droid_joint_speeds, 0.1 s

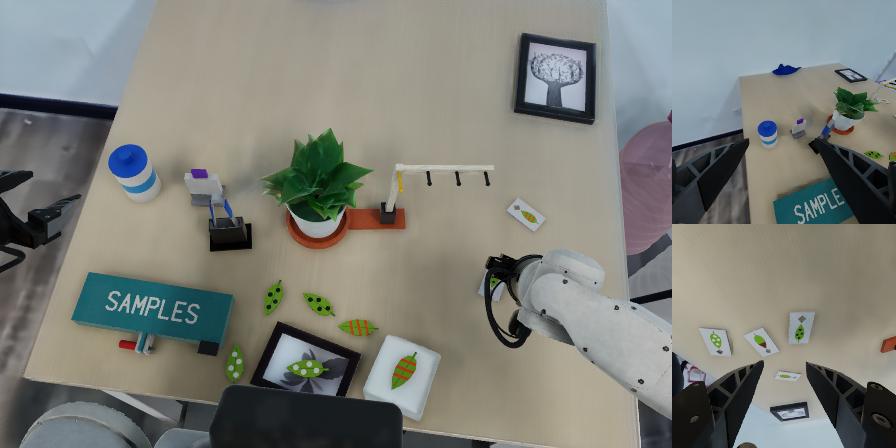R joints -25 -13 -1 -121 -54 -12 57, 406 -288 84, 46 -8 -89, 29 96 6, 50. L joints 129 -42 -152 -120 -39 53 -48, 356 415 285, 77 -29 -57, -34 -94 1, 80. Camera 20 -25 988, 43 6 -90, 13 -99 0

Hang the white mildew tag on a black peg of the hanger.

[0.06, 0.06, 0.04, 0.42, 0.40, -0.42, -0.05, 0.37, 0.00, 0.00, 0.00, 0.00, 0.00, 0.00, 0.00, 0.00]
